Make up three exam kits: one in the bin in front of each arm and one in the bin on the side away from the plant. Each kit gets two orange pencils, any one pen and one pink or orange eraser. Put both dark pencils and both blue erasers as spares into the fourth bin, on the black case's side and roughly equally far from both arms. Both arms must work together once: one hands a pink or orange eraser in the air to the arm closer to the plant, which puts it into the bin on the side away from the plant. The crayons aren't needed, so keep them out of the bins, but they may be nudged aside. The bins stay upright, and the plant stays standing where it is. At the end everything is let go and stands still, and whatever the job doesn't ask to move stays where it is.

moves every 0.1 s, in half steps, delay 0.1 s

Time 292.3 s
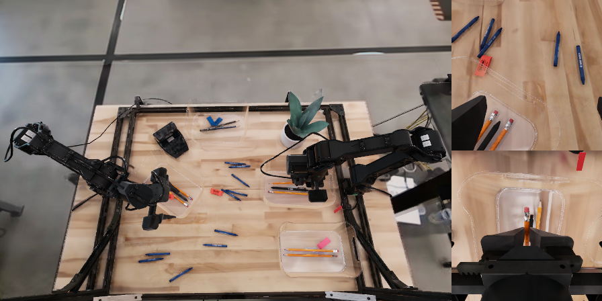C565 R577746324514599498498498400007 L454722305567574493495496400079

R513554505501510502494
R507522503
R500504500
hold
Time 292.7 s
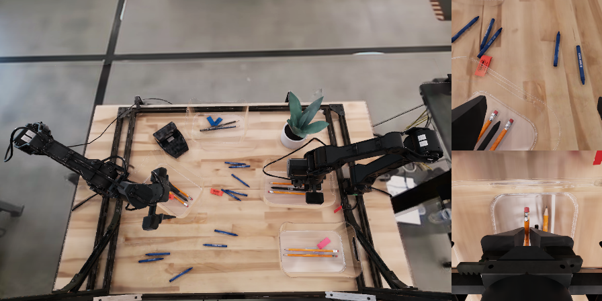C565 R578755325512599498492499400007 L454722305567574493495496400079

hold
hold
hold
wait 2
R500498500500500500529
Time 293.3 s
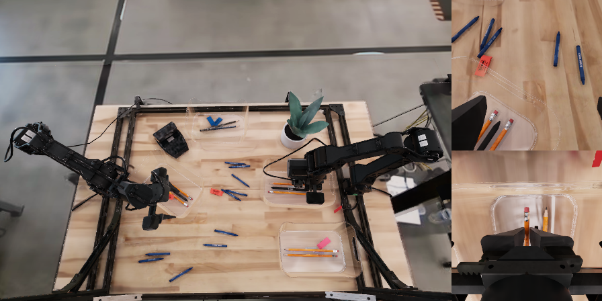C565 R579755325513599498493499400007 L454722305567574493495496400079

R500496500500500500529
R500498500500500500522
hold
hold
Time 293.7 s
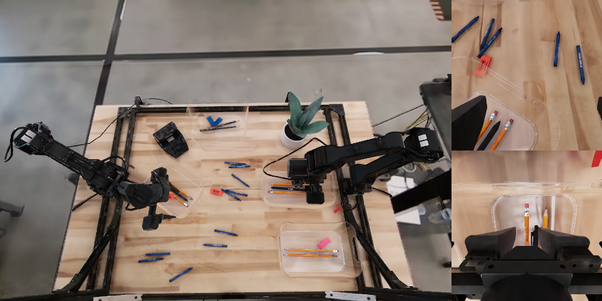C565 R578754325513599498493499400034 L454722305567574493495496400079

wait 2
R473490504503500508500
R403464511506502530500
R326426519510506556500
R289392523513508571500
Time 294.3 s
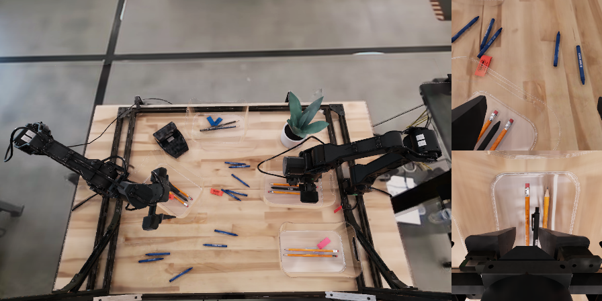C565 R566751327500600501492501400034 L454722305567574493495496400079

R308380522511508568500
R374410515508506546500
R446460506502502520500
R488494501
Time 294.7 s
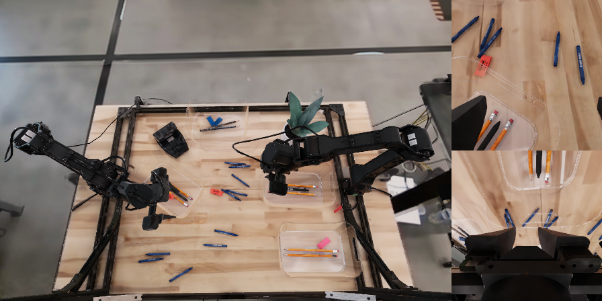C565 R533734330462592508486503401034 L454722305567574493495496400079

hold
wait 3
R493500497
R472502498500504500500
R442506494500506503500
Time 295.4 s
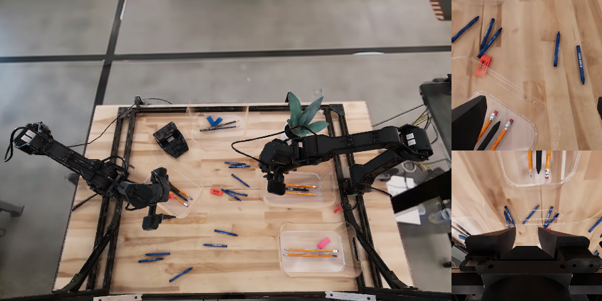C565 R531734330462592508486503401034 L454722305567574493495496400079

R415514491498506504500
R398524486499508506500
R387534481499508506500
R384546476499510506500
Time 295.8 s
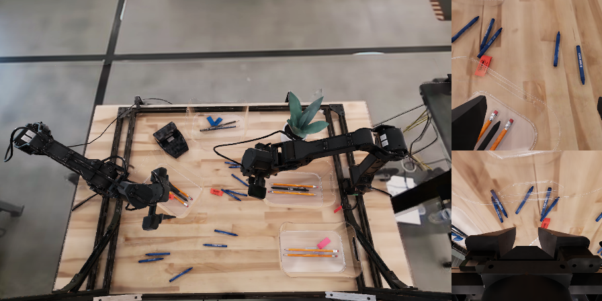C565 R514738328460591509482502402034 L454722305567574493495496400079

R388556476499510506500
R400560475497508507500
R417556475496506505500
R437546480498506504500
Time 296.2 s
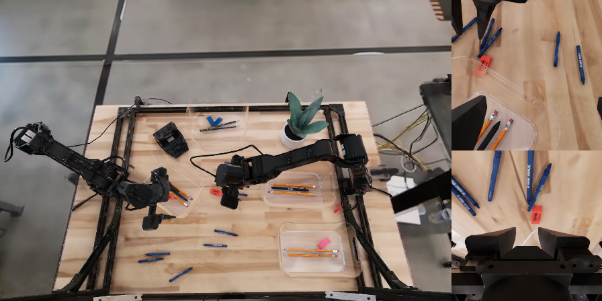C565 R493750323458590511476500403034 L454722305567574493495496400079

R465530488
R484512494
R497502500
hold
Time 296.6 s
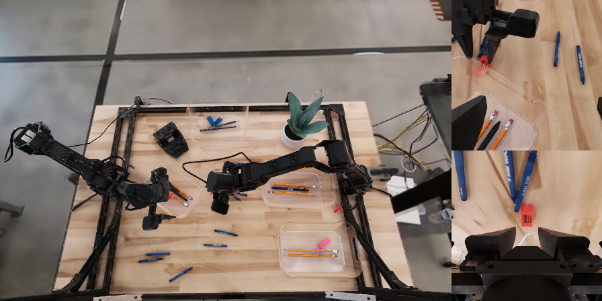C565 R486756321457590511474500403034 L454722305567574493495496400079

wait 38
R498508501
R498516501
R498516501
R501516502
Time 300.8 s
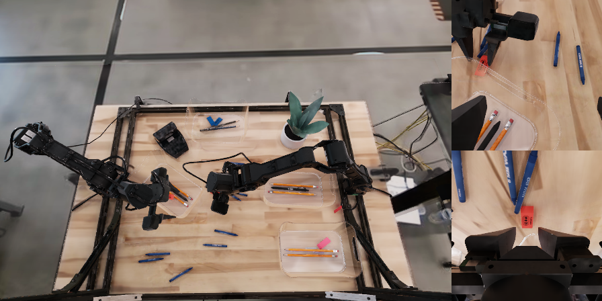C565 R486758321457589511474500403034 L454721305567574493495496400079

R500516500
R500518500
R500516500
R502512499
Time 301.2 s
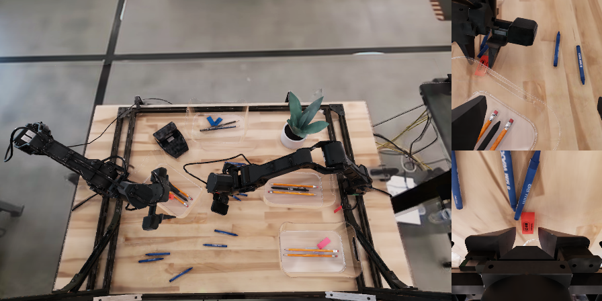C565 R486761321457589511474500403034 L454721305567574493495496400079

R500510500
R501508502
R501504502500500500466
R500500500500500500466
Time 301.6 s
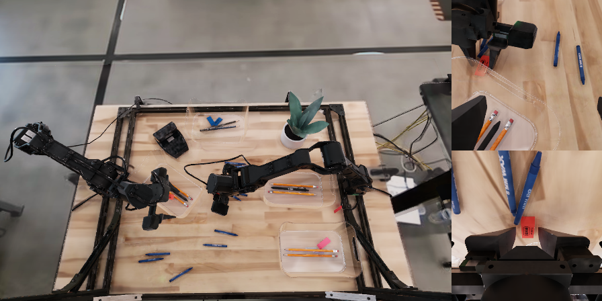C565 R486762321457589511474500404028 L454721305567574493495496400079

R500500500500500500478
R500500500500500500482
R502502499500500500482
R500500500500500500482
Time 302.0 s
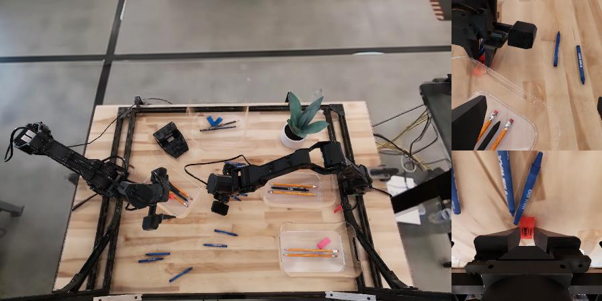C565 R486763321457589512474500404019 L454721305567574493495496400079

R501488502
R501476502
R500470500
R500482500
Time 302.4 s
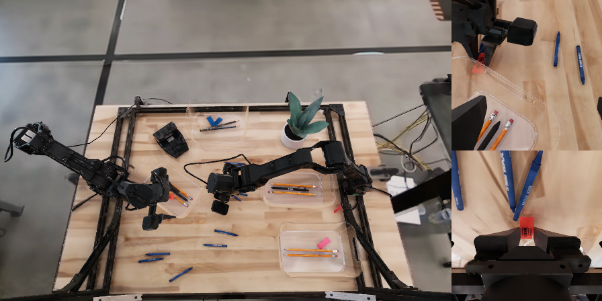C565 R486760321457589512474500404019 L454721305567574493495496400079

R500492500
hold
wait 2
R507492500
R524476500498498497490
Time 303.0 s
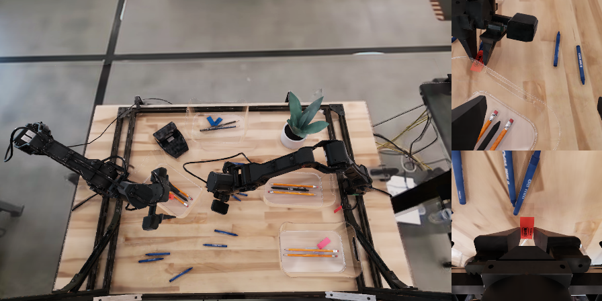C565 R486758321457589512474500404019 L454721305567574493495496400079

R552456501497496492490
R578438504495496489490
R603430504494496487490
R619430502492496486490
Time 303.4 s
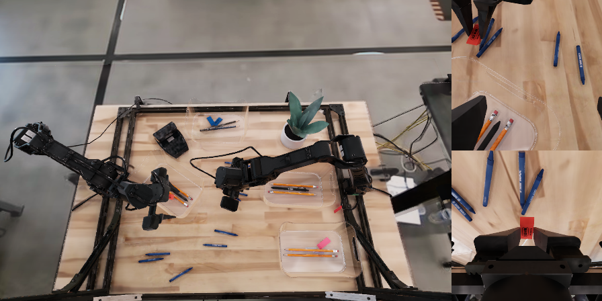C565 R498748321461592508475498403019 L454721305567574493495496400079

R629436500492494486490
R634444499492494486490
R628456498492494486490
R611468498493496490490
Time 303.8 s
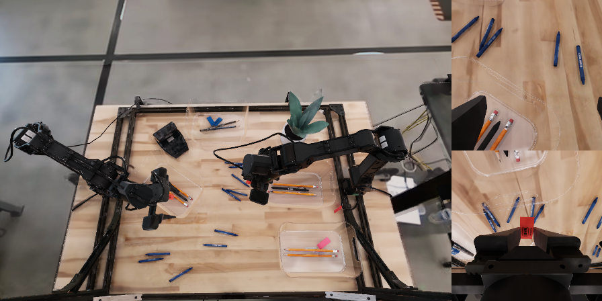C565 R523734321470595502478495403019 L454721305567574493495496400079

R587480495494496492490
R555492498497498495490
R522496500
R506500501
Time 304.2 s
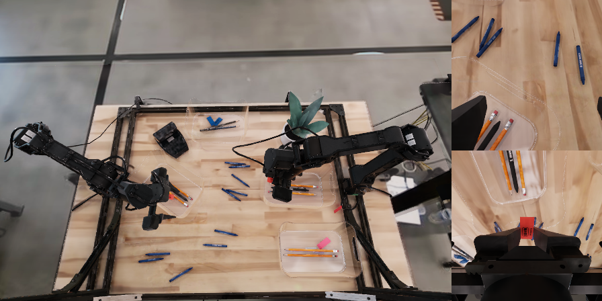C565 R539729321474597498480493402018 L454721305567574493495496400079

hold
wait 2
R501534492495500493490
R511606478486502476490
R532660465479504463490
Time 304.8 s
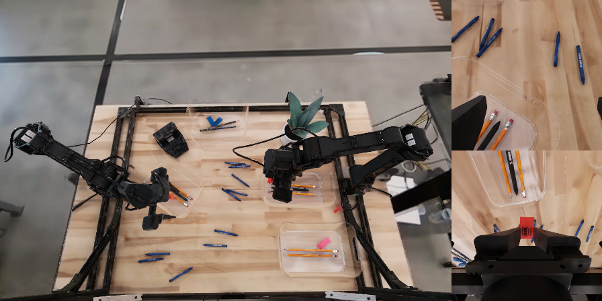C565 R539734320478597496479491403018 L454721305567574493495496400079

R539638473483504468490
R522564487492502486490
R505514497
hold
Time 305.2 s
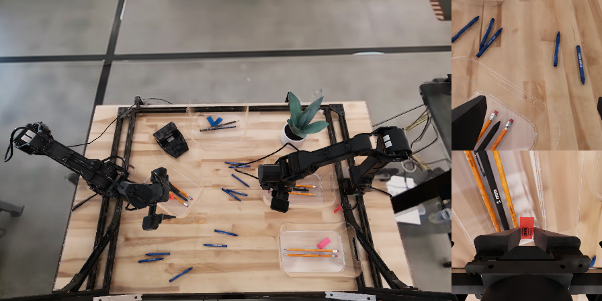C565 R545754315494599487475486404018 L454721305567574493495496400079

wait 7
R500496500500500500514
R500496500499498498512
R498496501500500500510
hold
